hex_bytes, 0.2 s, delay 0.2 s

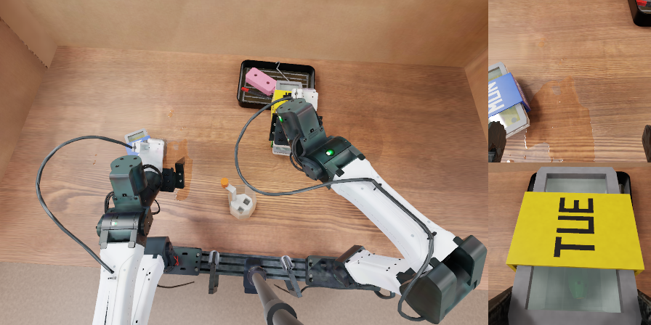R 126 614 357, -2 64 77, 100 6 -3, 70. L -197 679 272, 10 59 80, 99 -2 -11, 94. Camera 858, 1 93 37, 100 -1 0

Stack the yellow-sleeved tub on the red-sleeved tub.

7D080083180280D7F9AE67D27778588C77FD75B000
